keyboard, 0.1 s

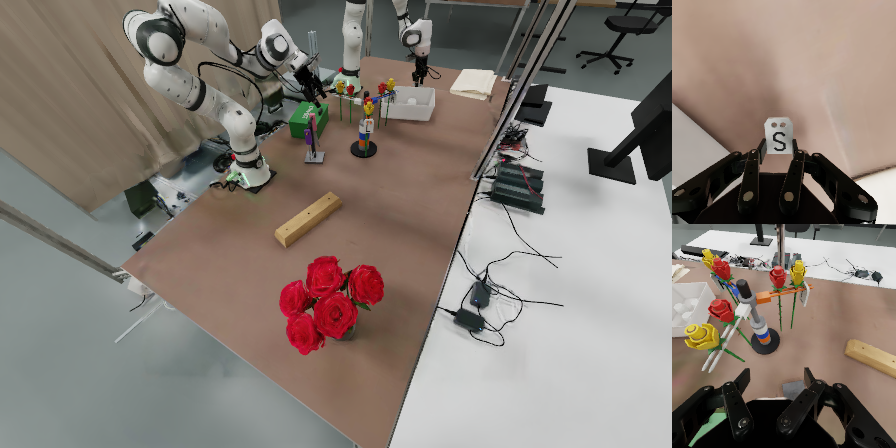R -89 586 1147, 54 82 -17, -27 -2 -96, 87. L 538 816 1790, 10 99 -9, 78 -2 63, 43. Camera 882, -4 80 60, 100 5 0

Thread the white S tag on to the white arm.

R> x1 L> x40
